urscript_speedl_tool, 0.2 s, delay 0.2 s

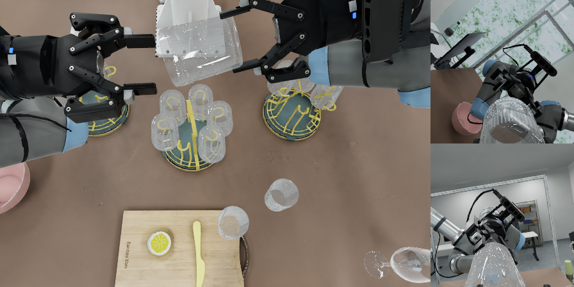R -64 286 236, 100 0 9, 9 16 -98, 66. L 39 280 272, -95 25 -17, -31 -78 54, 68. Camera 815, 6 91 41, 100 -7 0

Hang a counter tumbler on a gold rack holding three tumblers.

speedl(in_tool([0.004, -0.001, 0.002, -0.01, 0.01, 0.05]), a=5) # right
rq_move(1) # right
speedl(in_tool([0.001, 0.000, -0.007, 0.08, -0.02, 0.01]), a=5) # left
rq_move(177) # left
